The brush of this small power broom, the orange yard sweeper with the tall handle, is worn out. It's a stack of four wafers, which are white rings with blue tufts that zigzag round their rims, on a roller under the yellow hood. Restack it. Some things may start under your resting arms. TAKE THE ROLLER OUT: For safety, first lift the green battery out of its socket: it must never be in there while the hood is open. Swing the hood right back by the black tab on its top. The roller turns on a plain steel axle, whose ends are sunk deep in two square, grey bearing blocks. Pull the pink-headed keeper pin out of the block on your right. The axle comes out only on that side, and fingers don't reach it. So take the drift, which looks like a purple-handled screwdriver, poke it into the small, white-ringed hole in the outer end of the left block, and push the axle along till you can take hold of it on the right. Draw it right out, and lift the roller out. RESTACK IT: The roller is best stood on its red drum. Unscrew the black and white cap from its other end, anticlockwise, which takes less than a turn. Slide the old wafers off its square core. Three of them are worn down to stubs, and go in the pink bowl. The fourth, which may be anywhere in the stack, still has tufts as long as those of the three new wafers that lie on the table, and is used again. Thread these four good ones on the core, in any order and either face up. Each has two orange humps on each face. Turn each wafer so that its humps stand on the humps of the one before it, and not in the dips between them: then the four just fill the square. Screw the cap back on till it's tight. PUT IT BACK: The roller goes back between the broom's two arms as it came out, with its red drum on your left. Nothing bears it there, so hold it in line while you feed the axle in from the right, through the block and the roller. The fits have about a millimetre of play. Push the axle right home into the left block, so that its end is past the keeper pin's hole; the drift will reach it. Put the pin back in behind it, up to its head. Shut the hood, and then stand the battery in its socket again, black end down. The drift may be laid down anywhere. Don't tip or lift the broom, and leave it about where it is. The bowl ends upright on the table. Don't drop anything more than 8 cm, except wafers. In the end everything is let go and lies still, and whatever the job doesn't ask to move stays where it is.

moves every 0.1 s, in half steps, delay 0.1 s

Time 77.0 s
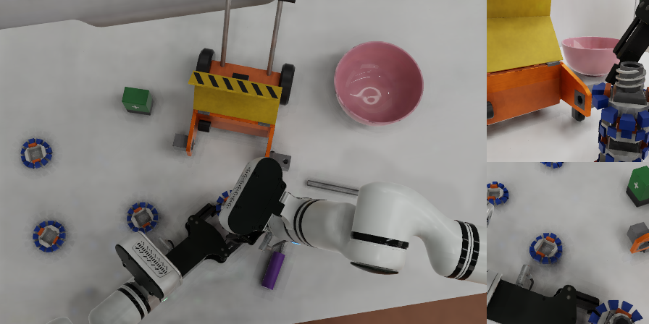C576 R497724285457587522544499590058e586654257 L496744286565539565571500429047e433667205

R487504508
R489502506
R495500505502500500460
R497498504502500500460
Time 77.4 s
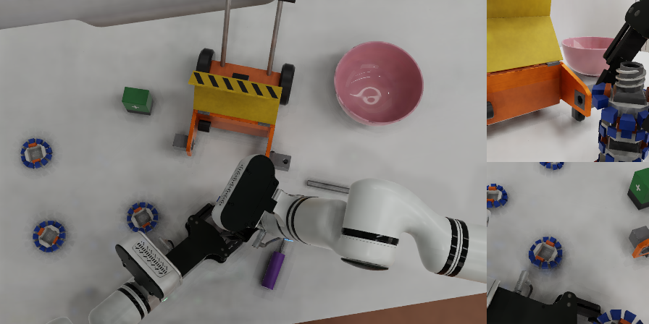C576 R495725286457587522544499590055e584654258 L496744286565539565571500429047e433667205

R500498502500500500460
R500498502500500500460
R500498502500500500460
hold
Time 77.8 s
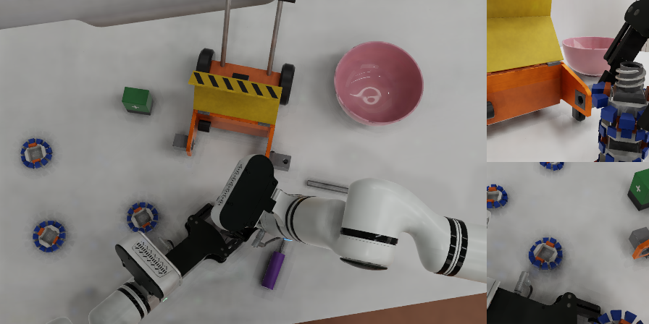C576 R495724286457587522544499590051e583654258 L496744286565539565571500429047e433667205

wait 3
R500482502
R500466502
R500444502
R500430500
R504442501
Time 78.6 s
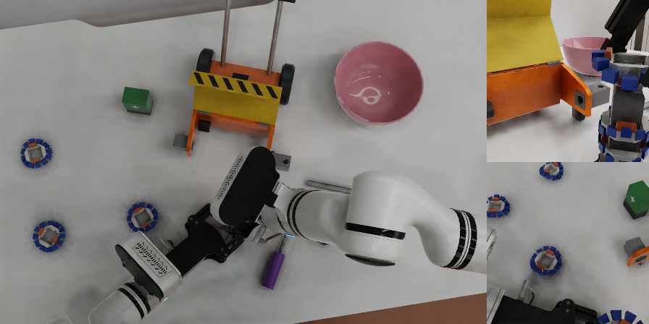C576 R495716286457587522544499590051e583652261 L496744286565539565571500429047e433667205

R510464502500502500490
R526484514500510498490
R539492524500514500490
R553500535500518500490
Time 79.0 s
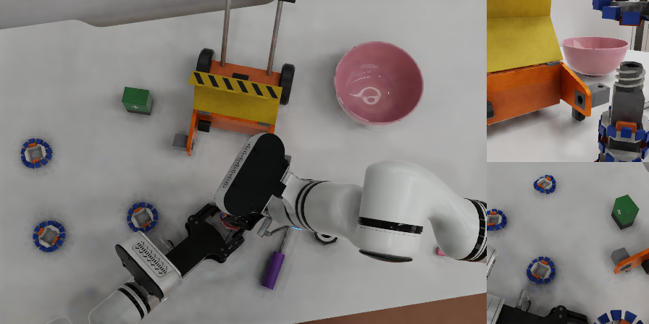C576 R498708289457587524548499588051e585649263 L496744286565539565571500429047e433667205

R560502540498522500490
R560500540498522500490
R537500522498514500490
R537502522500514500490
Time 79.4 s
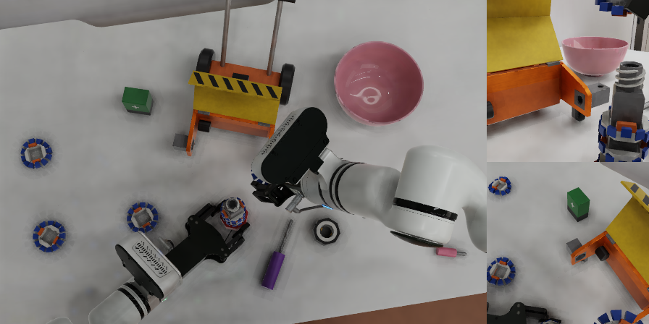C576 R509708297461587530560499580051e592648260 L496744286565539565571500429047e433667205

R550502530500518502490
R564502541498522500490
R539504524498514500490
R533522522498512500490
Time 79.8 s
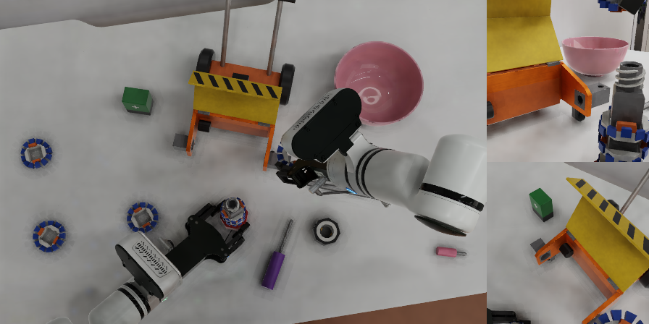C576 R519708304465587534569499573051e597647257 L496744286565539565571500429047e433667205

R541538525500516502490
R554546531500518500490
R541556523498514500490
R532564517498510500490
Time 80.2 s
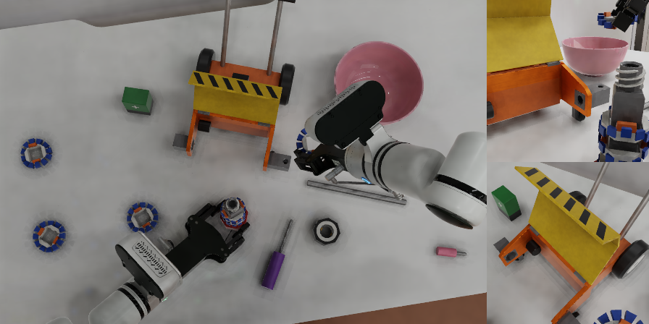C576 R527715310468587538576500565051e600649253 L496744286565539565571500429047e433667205

R525568510498508500490
R515544505498506500490
R514546504498506500490
R515556510500506500490
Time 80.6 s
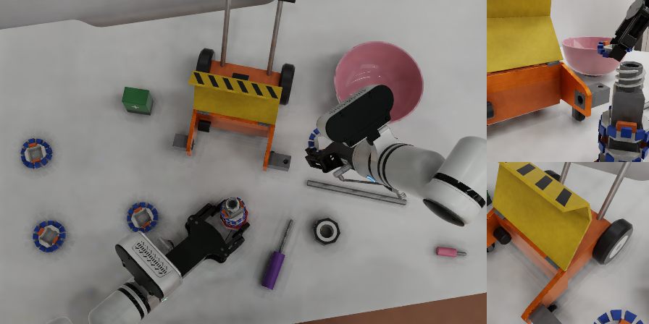C576 R532726313470587540580500560051e600652249 L496744286565539565571500429047e433667205

R521562505498506500490
R510540502
R506534499498504500490
R502534500
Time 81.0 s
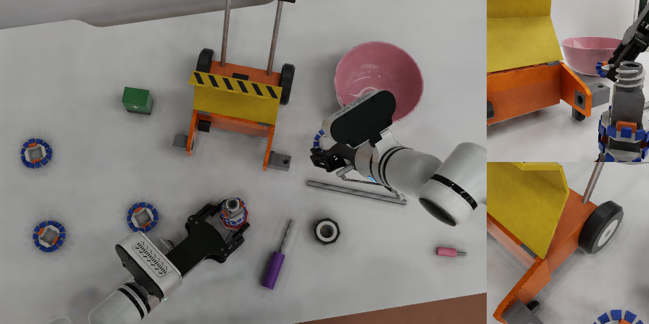C576 R535735315472587541582500557051e598654247 L496744286565539565571500429047e433667205

R504534499
R502526498
R501522496
R499514494500502502490
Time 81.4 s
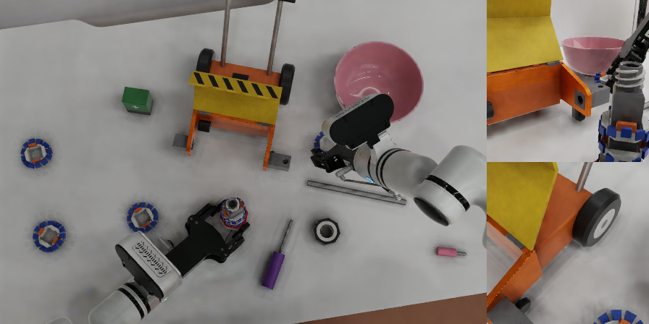C576 R536741316472587541583500556051e596656246 L496744286565539565571500429047e433667205

R499514494
R499516494
R499516494
R497516493
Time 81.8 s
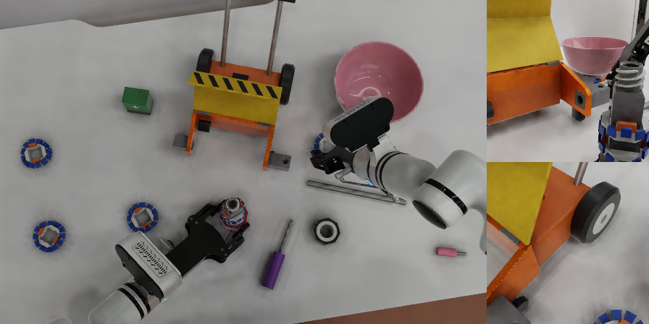C576 R536743316472587541583501555051e596657245 L496744286565539565571500429047e433667205

R497514495
R499508496498498500514
R499504496498498500509
R499502496500500500507
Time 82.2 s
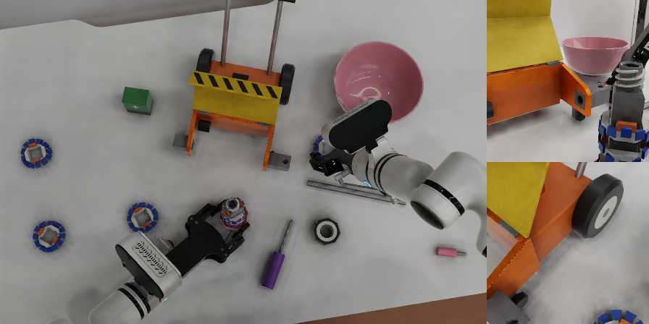C576 R536745316472587541583501556054e595657245 L496744286565539565571500429047e433667205

R501502496
R497502495
R497502495
R497502495
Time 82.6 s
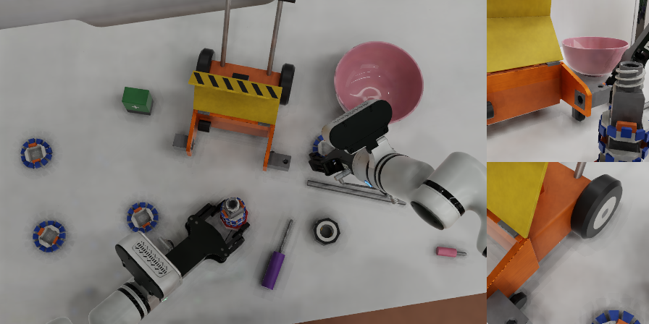C576 R536745316472587541583500556058e595657245 L496744286565539565571500429047e433667205

hold
hold
hold
hold
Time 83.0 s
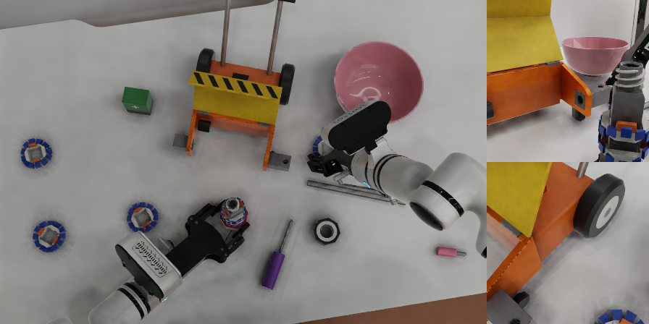C576 R536745316472587541583501556058e595657245 L496744286565539565571500429047e433667205

R505480485500498500500
R511458469
R505460454504490501500
R493472442506484503500
R493488458504488503500
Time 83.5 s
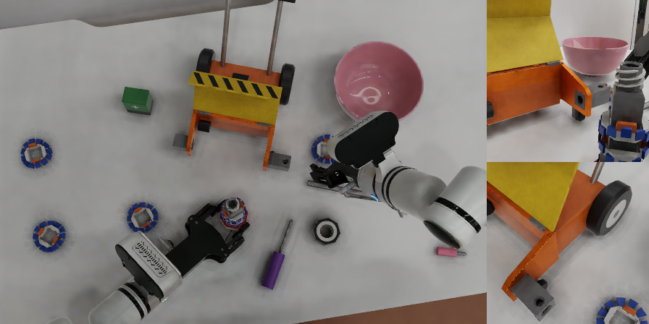C576 R535738308469586541580501560058e600656240 L496744286565539565571500429047e433667205

R488488464505488505490
R480484450507484505490
R474484435507480507493
R484488459505486505500
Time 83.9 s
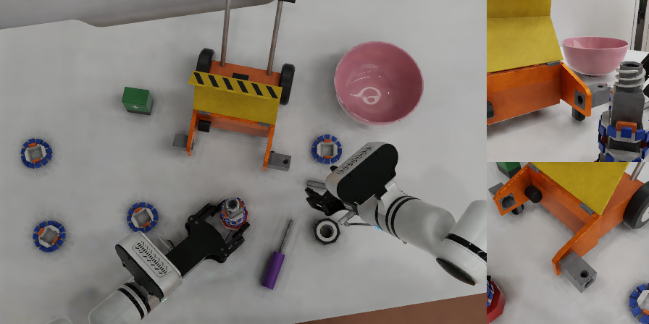C576 R531735297461583540573502568049e605656233 L496744286565539565571500429047e433667205

R477488466505488505500
R460482461507482505500
R461486463505482505500
R455484481507484507500
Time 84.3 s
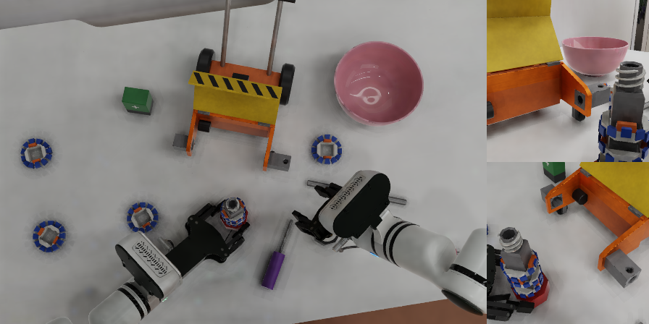C576 R525732289453580538565502576049e607655229 L496744286565539565571500429047e433667205

R442484485507482507500
R432480485507480507500
R429480489507480507500
R434484493507482507500
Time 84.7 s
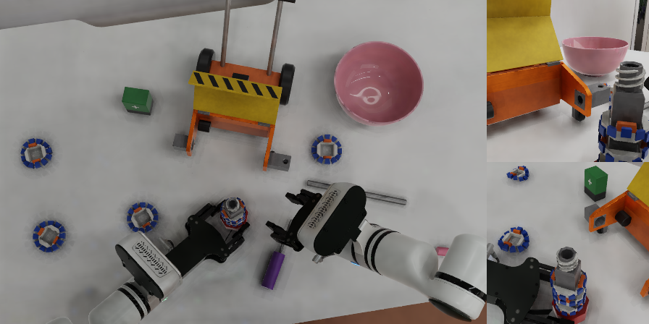C576 R513729285445576535554501584049e605656231 L496744286565539565571500429047e433667205

R442486495507484505500
R462492498504490503500
R469498503502494502500e488500524
R473504506502494502500
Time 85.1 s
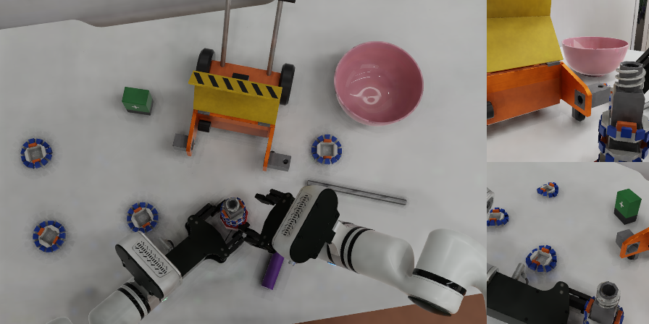C576 R502727284439573532546500589049e601658235 L496744286565539565571500429047e433667205

R475502506504494503500
R481504505
R485504506
R487504508
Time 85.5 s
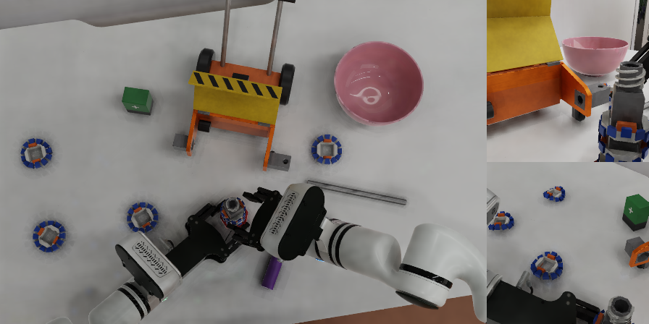C576 R498728285437572531544500590049e598658238 L496744286565539565571500429047e433667205

R489504508
R489504508
R488504510
R491504509
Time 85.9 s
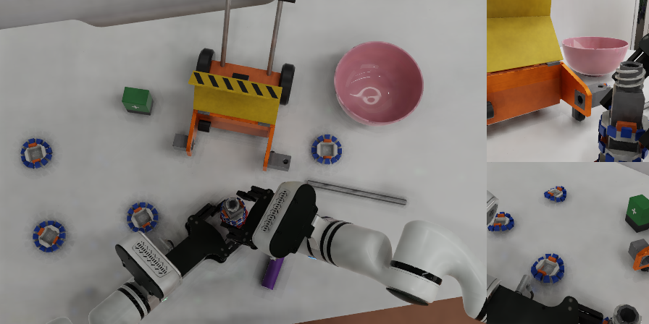C576 R496729285437572531544500590049e596659239 L496744286565539565571500429047e433667205

R495500507500500500460
R499498504500500500460
R499498504500500500463
R502500502500500500463
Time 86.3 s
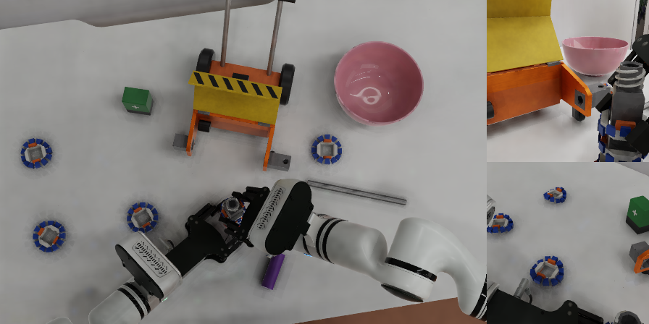C576 R495729286437572531544500590038e595660240 L496744286565539565571500429047e433667205

R502500502500500500463
hold
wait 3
R500484502
R500466502
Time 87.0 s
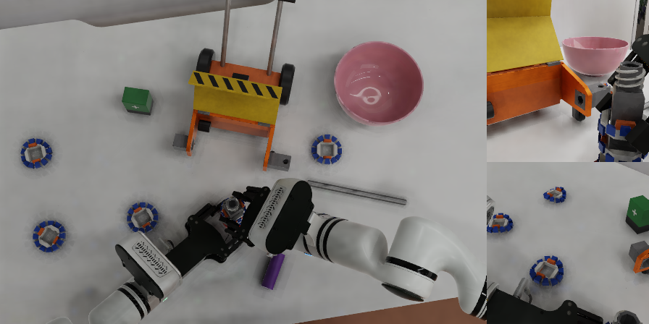C576 R495729286437572531544500590038e595659241 L496744286565539565571500429047e433667205

R500446500
R500436500
R498432500
R500432500
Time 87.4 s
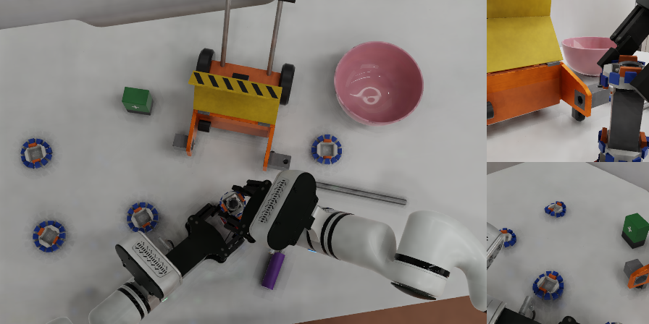C576 R495718287437572531544500590038e597657243 L496744286565539565571500429047e433667205

R505452505500502498490
R511472510
R526494525498508498490
R538504539496514497490
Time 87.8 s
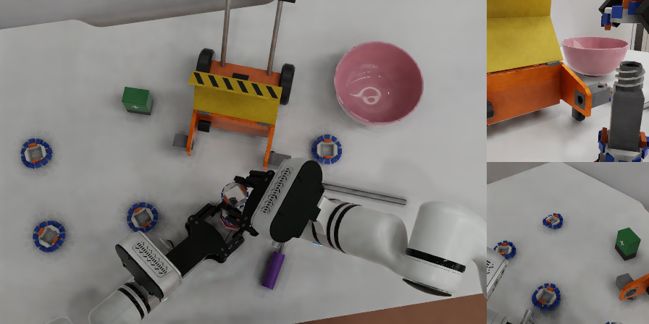C576 R496709289438572532545499589038e598655246 L496744286565539565571500429047e433667205

R549514546495518495490
R551514549495518495490
R553516551495518495490
R551514551495518495490
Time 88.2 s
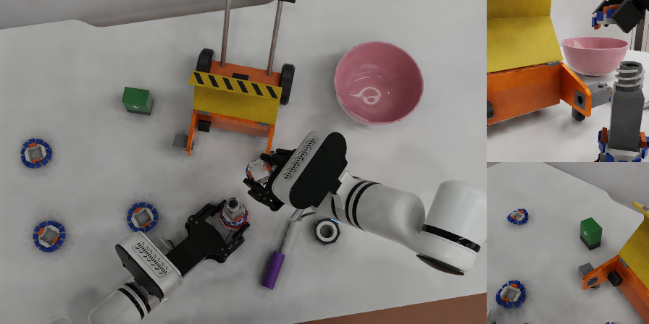C576 R506711298445575537556500583038e601652247 L496744286565539565571500429047e433667205

R549512550495518495490
R549512550495518495490
R551514551495518495490
R551514551494518497490
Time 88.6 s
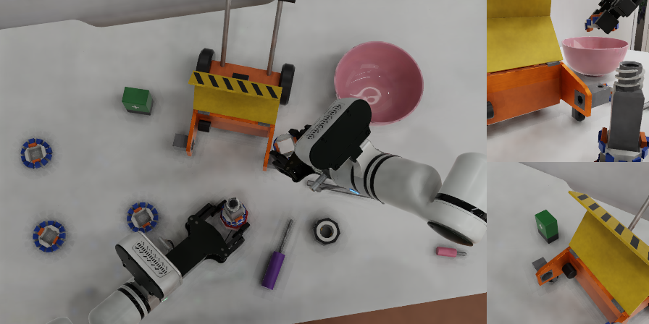C576 R516713309452578541566501575038e602650249 L496744286565539565571500429047e433667205

R551514551494518497490
R551512551495518495490
R549512550497516495490
R549514550495518495490
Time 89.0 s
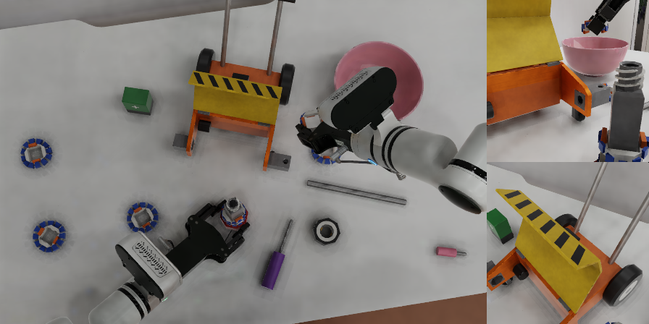C576 R527716320460581544575502566038e602647252 L496744286565539565571500429047e433667205

R551514551495518495490
R549512550494518497490
R551512551494518497490
R549510550497516495490
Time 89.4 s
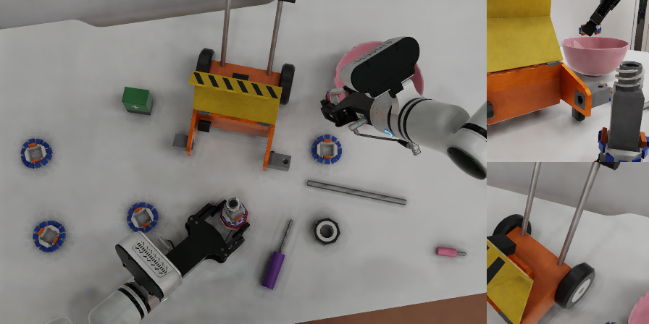C576 R537719331468583545583502556038e601645256 L496744286565539565571500429046e433667205

R549512550497516495490
R549512550495518495490
R541516545496516497490
R531520535496512497490
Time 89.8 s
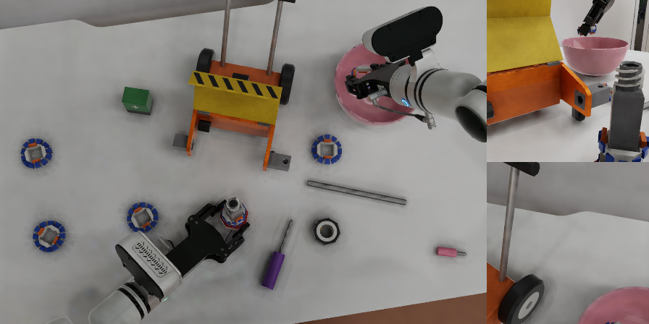C576 R548721342477585546589500545038e598643260 L496744286565539565571500429046e433667205

R519538519496508499490
R504542511
R500534498
R496526497
